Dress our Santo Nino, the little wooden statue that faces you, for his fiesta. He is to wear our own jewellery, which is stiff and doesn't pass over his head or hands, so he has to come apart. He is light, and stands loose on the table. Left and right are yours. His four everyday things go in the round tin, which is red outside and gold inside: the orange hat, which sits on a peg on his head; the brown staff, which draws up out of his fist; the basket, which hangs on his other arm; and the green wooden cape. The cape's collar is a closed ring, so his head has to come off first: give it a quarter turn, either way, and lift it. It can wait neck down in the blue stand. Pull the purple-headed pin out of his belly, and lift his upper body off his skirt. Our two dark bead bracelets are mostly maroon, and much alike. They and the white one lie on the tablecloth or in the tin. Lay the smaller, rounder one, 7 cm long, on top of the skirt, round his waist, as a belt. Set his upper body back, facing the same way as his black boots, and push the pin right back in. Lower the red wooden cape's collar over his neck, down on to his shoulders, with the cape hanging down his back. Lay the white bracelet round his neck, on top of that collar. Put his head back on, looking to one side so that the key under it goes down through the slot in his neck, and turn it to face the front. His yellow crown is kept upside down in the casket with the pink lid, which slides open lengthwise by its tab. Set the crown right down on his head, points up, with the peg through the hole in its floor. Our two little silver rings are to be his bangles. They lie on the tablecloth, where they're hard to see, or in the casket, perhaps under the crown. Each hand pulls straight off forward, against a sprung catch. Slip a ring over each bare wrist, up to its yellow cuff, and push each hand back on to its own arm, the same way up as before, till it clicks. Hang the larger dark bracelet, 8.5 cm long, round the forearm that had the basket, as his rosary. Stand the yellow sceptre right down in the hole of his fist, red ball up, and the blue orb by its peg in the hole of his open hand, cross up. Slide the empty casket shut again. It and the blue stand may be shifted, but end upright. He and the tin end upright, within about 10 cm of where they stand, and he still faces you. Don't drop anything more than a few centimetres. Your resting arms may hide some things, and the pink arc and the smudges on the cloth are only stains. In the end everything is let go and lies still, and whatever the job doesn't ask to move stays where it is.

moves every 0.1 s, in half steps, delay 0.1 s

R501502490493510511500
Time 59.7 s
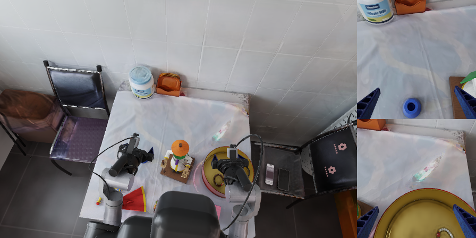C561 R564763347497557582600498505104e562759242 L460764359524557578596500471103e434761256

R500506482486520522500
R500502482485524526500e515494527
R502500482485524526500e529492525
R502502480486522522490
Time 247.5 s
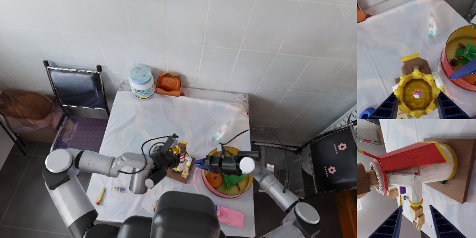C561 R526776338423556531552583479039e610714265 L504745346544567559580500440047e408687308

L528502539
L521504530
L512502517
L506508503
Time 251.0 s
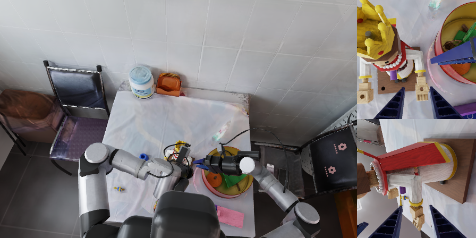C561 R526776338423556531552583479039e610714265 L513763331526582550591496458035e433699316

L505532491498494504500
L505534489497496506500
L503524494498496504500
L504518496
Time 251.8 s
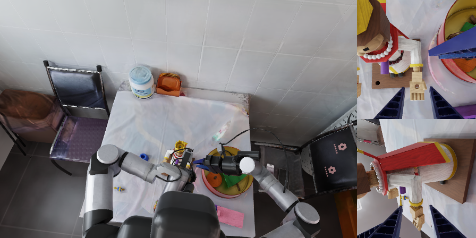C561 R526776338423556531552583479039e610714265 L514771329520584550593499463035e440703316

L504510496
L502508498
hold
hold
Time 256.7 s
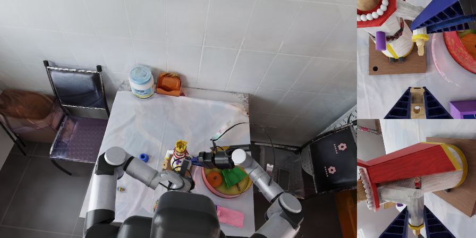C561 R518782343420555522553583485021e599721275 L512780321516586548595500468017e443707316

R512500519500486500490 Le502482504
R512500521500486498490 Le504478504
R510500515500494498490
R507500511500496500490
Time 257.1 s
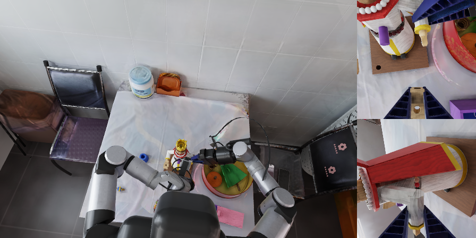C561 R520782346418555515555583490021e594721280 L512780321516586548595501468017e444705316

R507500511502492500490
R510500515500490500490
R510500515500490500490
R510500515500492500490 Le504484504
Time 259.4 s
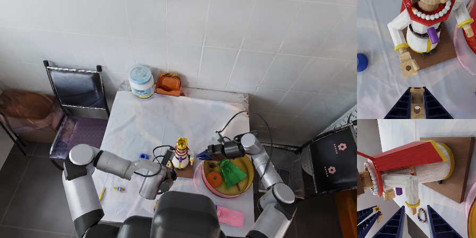C561 R531779343423563509562578492032e597715281 L489772331519588543591501458017e417693312

R502512423496496478500 L473490513
R504516421495498476500 L496496502
R502518419495496476500
R501516417494496477495
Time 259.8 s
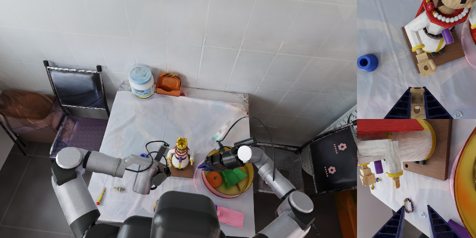C561 R533782329435575507575566490032e606709273 L486771333519588543591500458017e410691309

R502516419493498475495e522480476
R502516423495498476500e518484478
R500514422496498478500
R506516421495498474500
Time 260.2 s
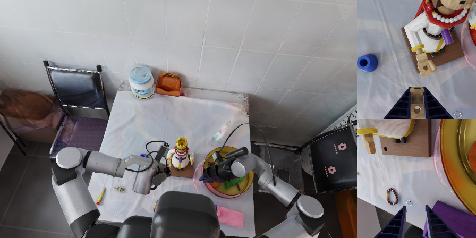C561 R534785315450586506585551486028e610704269 L486771333519588543591500458017e410691310

R504514423494498477500
R504514423494498477500
R508516423493498475500
R506514423494496477500
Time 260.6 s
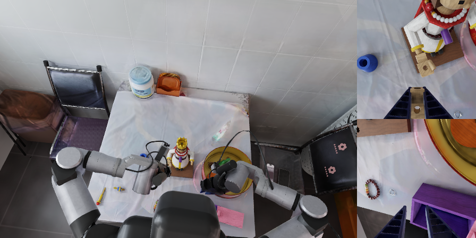C561 R536789301466594503593534484028e611701269 L486771333520588543591500458017e411691310

R506516423495498476500
R504516423495498476500e487528511
R502512427494498479500e483534514
R499506454497498486500
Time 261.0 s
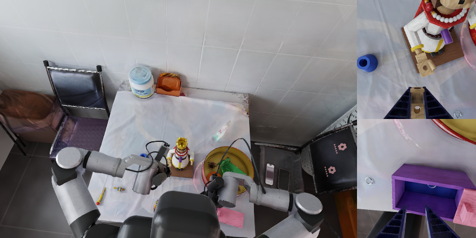C561 R538792287483599500597517482028e609704271 L486771333520588543591500458017e411691310

R502506462497498488500
R504508461497498488500
R502508462497498490500
R503506470497498490500
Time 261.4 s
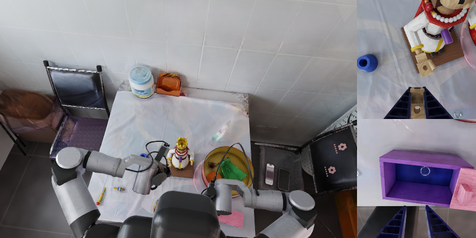C561 R538793280491600499598509481028e607708274 L486771333520588543591500458017e411691310

R503504474497498492500
R502502480499498494500
R502502482499498494500
R502502484497498494500
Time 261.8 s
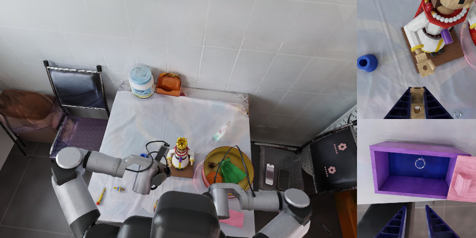C561 R538794277496600498598504482028e605710275 L486771333520588543591500458017e411691310

R502504484
R502504484500500496500
R502502484
R501500488
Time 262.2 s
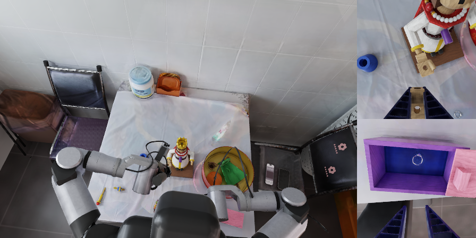C561 R539794275498600498598502481028e604711276 L486771333520588543591500458017e411691310

R501500494
R502500496
R502500496
R502500496
R502500496
R502500496
R502500496
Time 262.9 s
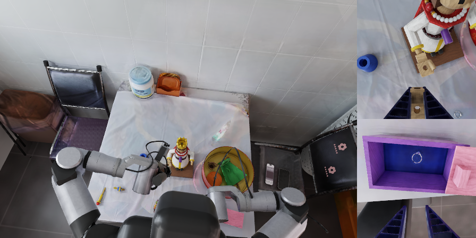C561 R539794274498600497598501482028e603711276 L486771333520588543591500458017e411691310

hold
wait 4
R507510527496496498500
R514520553494490501500
R513524567496492500500
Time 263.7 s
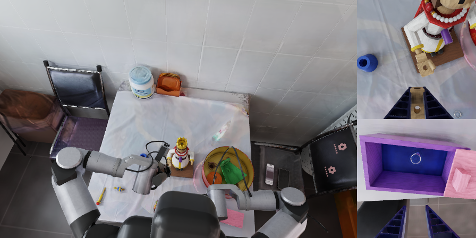C561 R540797278498600494599501487028e603711277 L486771333520588543591500458017e411691310

R514526561496492500500
R506536538
R502544516
R498548498
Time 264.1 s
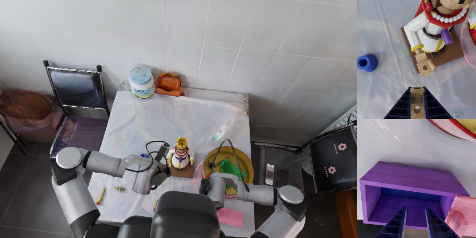C561 R542804286498600493600501491028e602712278 L486771333520588543591500458017e411691310

R500542498
R500528496e495526490
R500522498e497524490
R496520500
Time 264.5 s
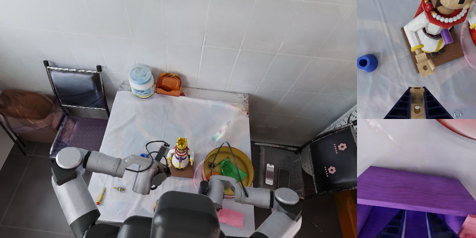C561 R542810286499600492600501491028e600717276 L486771333520588543591500458017e411691310

R496520500
R498516498
R500514498
R498510500
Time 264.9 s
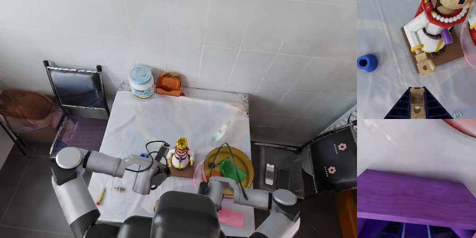C561 R542814285498600493600501490028e600719276 L486771333520588543591500458017e411691310

R498508500
R498510500
R500510500
R498510500
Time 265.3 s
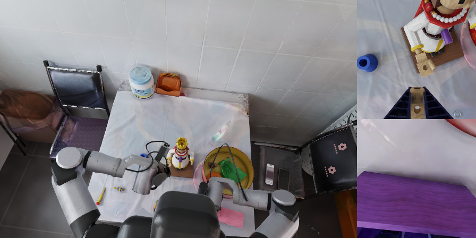C561 R542815285498600492600501490028e599720276 L486771333520588543591500458017e411691310

R498506502
R498504502
R498504500
R498504500
R498504502
R498504502
R498504502
R498504500
R498504500
R498504502
R498504502
R498504502
R498504502
R498504500500500500495
R498504500500500500495
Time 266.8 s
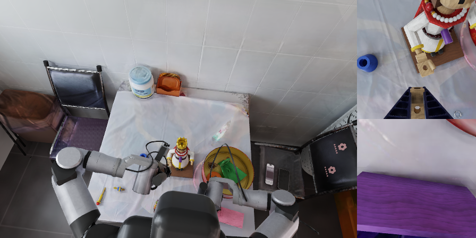C561 R542816285499600492600501491028e599720275 L486771333520588543591500458017e411691310

R498502502500500500495
R496500502500500502494
R496500500500500502495
R496500500500500502494
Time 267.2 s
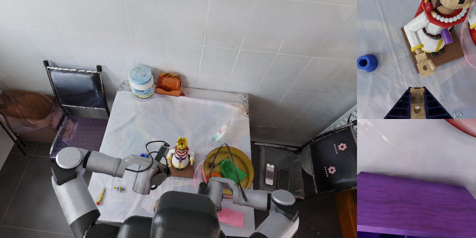C561 R542816285499600492600500491021e599720276 L486771333520588543591500458017e411691310

R496500500500500502494
R496500500500500502494
R494500501500502500495
R494500501500502500495
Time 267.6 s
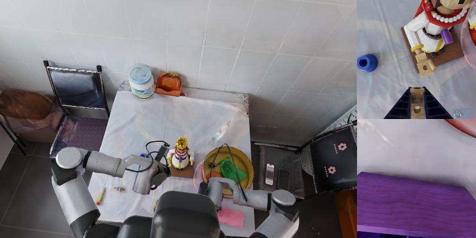C561 R542816285499600492600500490019e599720275 L486771333520588543591500458017e411691310

R496500500500500502507
hold
hold
hold
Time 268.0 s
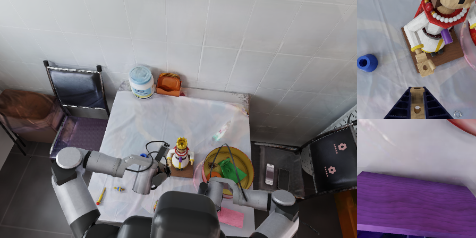C561 R542816285498600492600501490019e600719276 L486771333520588543591500458017e411691310

hold
R498464504
R499426508
R500410516
R501410514
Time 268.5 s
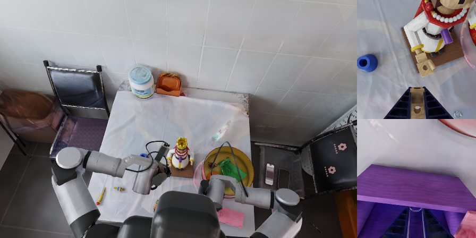C561 R542804286498600492599501490019e601715277 L486771333520588543591500458017e411691310

R510434537515504494500
R516458561529508489500e500488504
R510476541521504492500e498500502
R506480542523506494500
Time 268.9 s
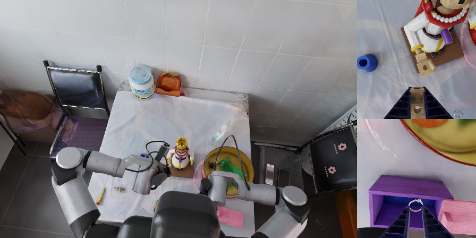C561 R544794294503600505599498486019e603709278 L486771333520588543591500458017e411691310

R512476559531508491500
R509474563535508490500
R505474564535508492500
R498480559536506496500
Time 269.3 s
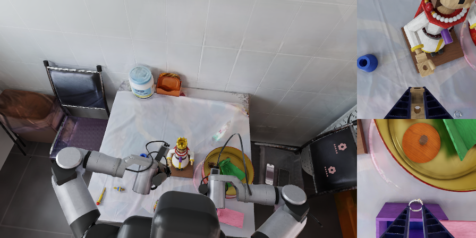C561 R547789308511595529597496478019e602710279 L486771333520588543591500458017e411691310

R496482557536506498500
R491488549534506498500
R487492548536506500500
R480496542535504504500
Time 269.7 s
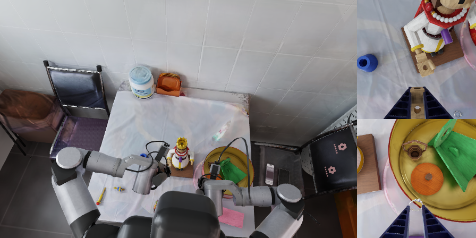C561 R545785321514583555596503472019e599713280 L486771333520588543591500458017e411691310

R478496539535504506500
R473496533535504508500
R471498527533504509500
R468498523531502511500
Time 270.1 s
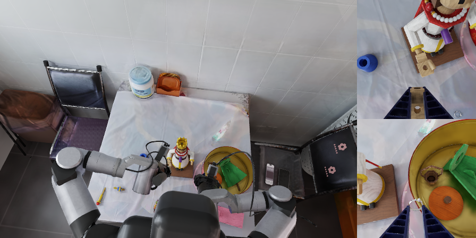C561 R540783329511566575595516472019e596721279 L486771333520588543591500458017e411691310

R466498522534502513500
R463502514534500513500
R463504508532500515500
R464504502528498515500
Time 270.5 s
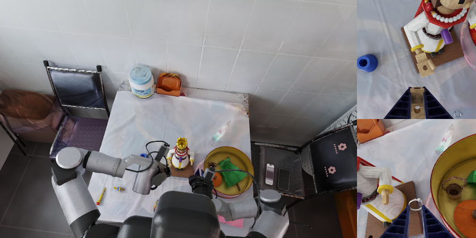C561 R532782334505545589592534478019e592729276 L486771333520588543591500458017e411691310

R468502499524498514500
R476504499519498510500e488540467
R480502500515498508500e490538465
R486502499511500507500
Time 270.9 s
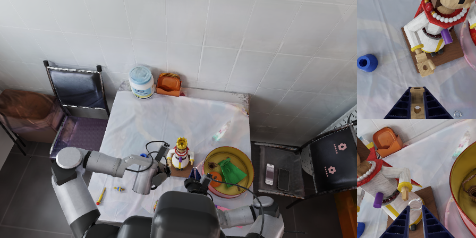C561 R526782334500531595589544486019e589736271 L486771333520588543591500458017e411691310

R486498501511500507500
R486502501511500505500
R488502501509500505500
R488500501509500505500e494518479
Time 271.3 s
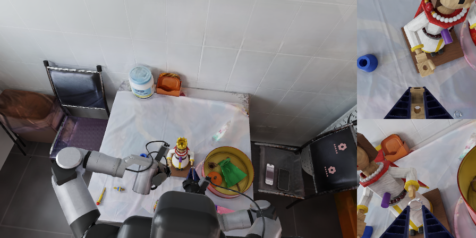C561 R523781334498523597586549490019e587740268 L486771333520588543591500458017e411691310

R492500501e498516478
R498502502
R499498508
R499498506
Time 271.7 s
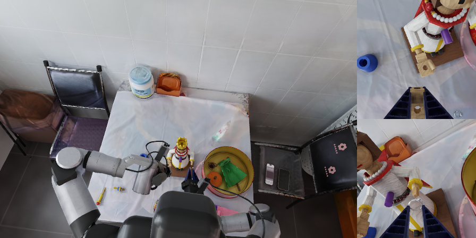C561 R522781334498521598586551491019e587742266 L486771333520588543591500458017e411691310

hold
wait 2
R503500508502498502500
R505498514
R507498511
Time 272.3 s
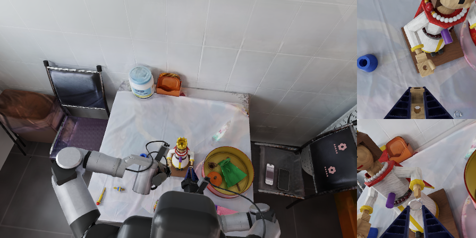C561 R522781336497520598585551492019e587741267 L486771333520588543591500458017e411691310

R503498508
R503500510
R503500512
R505500512
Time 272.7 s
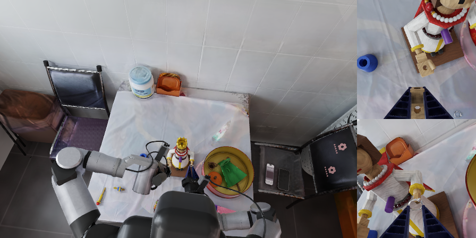C561 R522781338496520598585551492019e587741268 L486771333520588543591500458017e411691310

R505500512
R505500514
R503500508
R502500504
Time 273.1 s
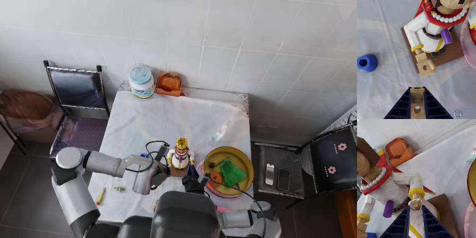C561 R522781340497520598585551492019e587740268 L486771333520588543591500458017e411691310

hold
hold
R503500506
R503500510
R503500510
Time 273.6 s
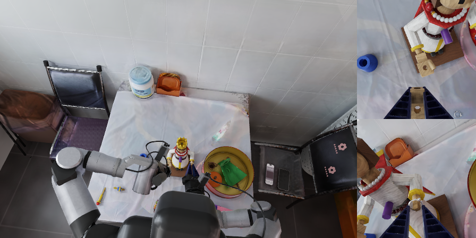C561 R522781341497520598585551492019e587740269 L486771333520588543591500458017e411691310

R505500510
R505500512
R505498512
R503500506502500500514
